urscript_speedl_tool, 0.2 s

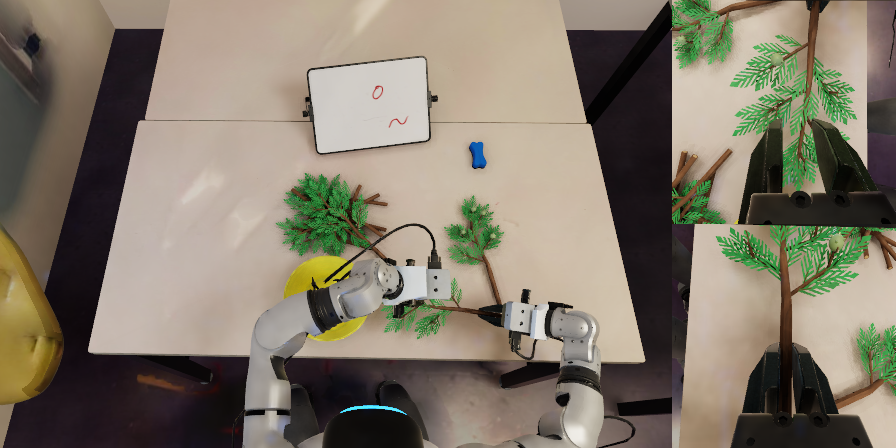R 278 937 215, -78 56 28, 16 -25 95, 9. L 144 870 236, 52 84 11, -2 14 -99, 22. Camera 1008, -1 92 40, 100 1 0

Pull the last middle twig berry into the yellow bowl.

speedl(in_tool([0.000, 0.000, 0.000, 0.00, 0.00, 0.00]), a=5) # right
rq_move(255) # right
speedl(in_tool([0.077, -0.008, 0.051, 0.00, -0.01, -0.02]), a=5) # left
rq_move(185) # left
